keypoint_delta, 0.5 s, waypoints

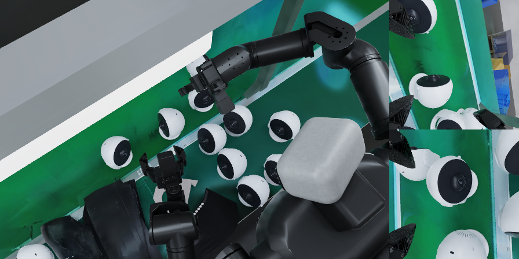R -3 1098 592, -25 91 35, -83 -1 -56, 92. L -122 1103 348, -27 52 81, 96 7 28, 92. Camera 1256, 0 94 35, 100 0 0

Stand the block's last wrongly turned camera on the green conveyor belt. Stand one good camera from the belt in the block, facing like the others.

R460505395483522460483486484 L411463436493500498502498501
